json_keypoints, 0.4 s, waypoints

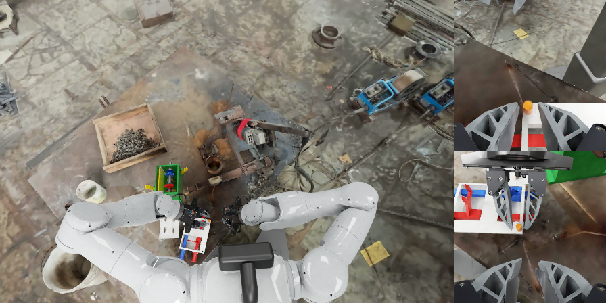R 227 42 141, 13 53 -84, 97 -23 0, 20. L 226 127 74, -17 -68 -71, -97 25 -1, 19. Camera 51 39 1213, 41 -2 -91, -5 -100 -1
{"right": {"points": [211.4, -21.1, 242.3, 207.3, 46.7, 141.3, 246.4, 37.2, 141.4]}, "left": {"points": [246.4, 209.1, 158.9, 207.0, 131.8, 73.6, 245.0, 122.1, 73.9]}}

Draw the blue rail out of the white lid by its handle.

{"right": {"points": [211.1, -20.8, 242.1, 207.2, 46.9, 141.2, 245.8, 37.6, 141.2]}, "left": {"points": [246.7, 213.0, 181.0, 207.0, 135.8, 95.9, 244.9, 126.1, 96.1]}}
